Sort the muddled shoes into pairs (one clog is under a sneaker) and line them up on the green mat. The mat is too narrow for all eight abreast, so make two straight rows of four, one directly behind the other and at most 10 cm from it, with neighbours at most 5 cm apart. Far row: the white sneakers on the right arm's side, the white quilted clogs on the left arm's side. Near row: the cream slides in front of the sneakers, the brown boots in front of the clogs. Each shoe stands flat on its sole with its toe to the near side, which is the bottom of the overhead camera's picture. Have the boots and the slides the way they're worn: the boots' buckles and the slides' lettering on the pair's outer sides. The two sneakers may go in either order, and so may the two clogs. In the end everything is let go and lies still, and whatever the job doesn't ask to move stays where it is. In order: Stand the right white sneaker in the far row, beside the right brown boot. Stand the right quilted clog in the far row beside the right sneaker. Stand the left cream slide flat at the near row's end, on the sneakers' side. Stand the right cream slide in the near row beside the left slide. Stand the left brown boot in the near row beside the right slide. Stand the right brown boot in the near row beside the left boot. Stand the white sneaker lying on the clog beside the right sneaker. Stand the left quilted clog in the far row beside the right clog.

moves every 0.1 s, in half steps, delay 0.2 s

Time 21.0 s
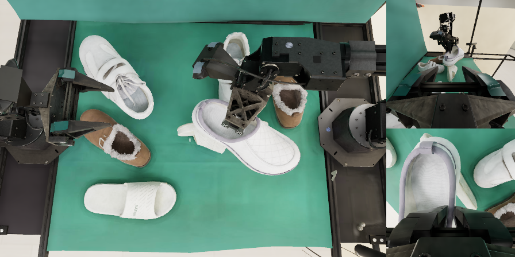C578 R529643291497599485443486419007 L466624288600504503503498400069

R441514661498588498494
R444530650498578498494
R450544639498568498494
R462570609498552498494
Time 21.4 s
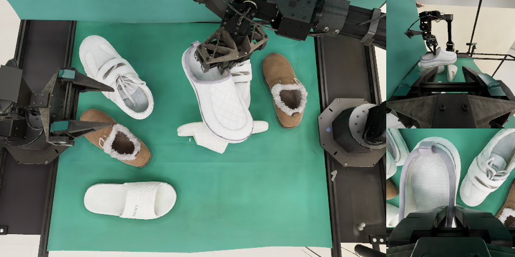C578 R518643319488599487408484463007 L466624288600504503503498400069

R468588585498540498494
R478608554500528498494
R486618536500520498494
R498616519499512496494
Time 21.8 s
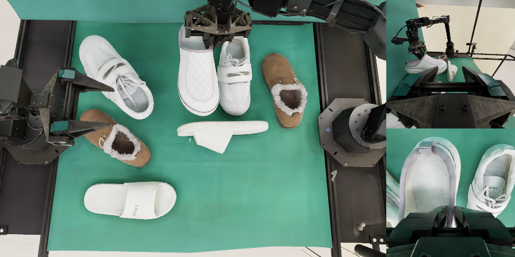C578 R512653337484598491402484494007 L466624288600504503503498400069

R507610513499508494494
R510588506499504494494
R511572504
R511552502
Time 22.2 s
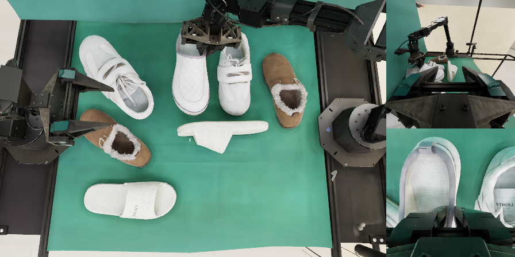C578 R509669341483598492401483501007 L466624288600504503503498400069

R511542502
R511530502
R513526501
R513522501
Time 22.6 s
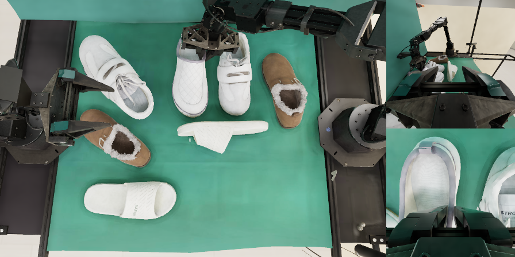C578 R509675341483598492401483502007 L466624288600504503503498400069

R513520501
R513522501
R513522501
R508516500
R504508501
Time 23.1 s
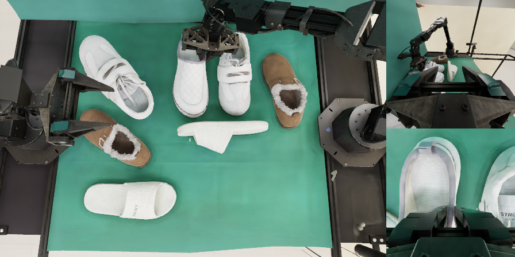C578 R510676341484598492401484502007 L466624288600504503503498400069

R502504502
hold
hold
hold
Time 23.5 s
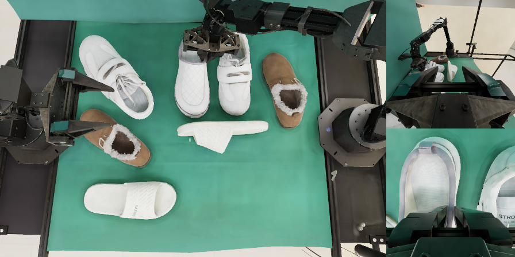C578 R510678341485598492401485502007 L466624288600504503503498400069

hold
R500500498500500500525
R500498498500500502525
R502492500500500500518
R504482499
R507458503
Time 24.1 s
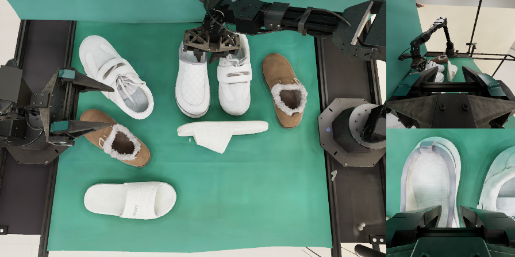C578 R511678341485599492401485502029 L466624288600504503503498400069

R506436507
R502410508503502505500
R500394510504500509500
R500400500506496515500
